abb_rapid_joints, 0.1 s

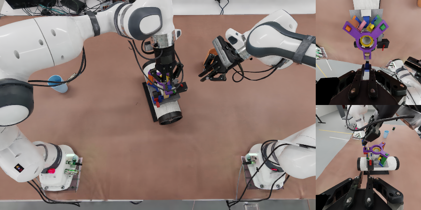R joints 35 -24 -4 -146 47 125 -101, 311 -181 320, -18 62 -77, 96 28 0, 17. L joints -42 18 -15 -89 -24 97 -66, 263 -32 343, -48 -13 -87, 28 -96 -1, 15. Camera -87 14 1038, 35 0 -94, -1 -100 0
T_ROB_R: MoveAbsJ [35.1,-24.2,-3.7,-146.0,47.2,124.6,-100.5], vmax, fine, tool0;
T_ROB_R: g_MoveTo 16.9;
T_ROB_L: MoveAbsJ [-41.9,18.4,-14.8,-89.2,-24.1,96.8,-66.2], vmax, fine, tool0;
T_ROB_L: g_MoveTo 15.1;

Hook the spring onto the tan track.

T_ROB_R: g_MoveTo 16.6;
T_ROB_L: MoveAbsJ [-41.9,19.2,-14.5,-92.6,-23.7,100.3,-64.7], vmax, fine, tool0;
T_ROB_L: g_MoveTo 0.3;
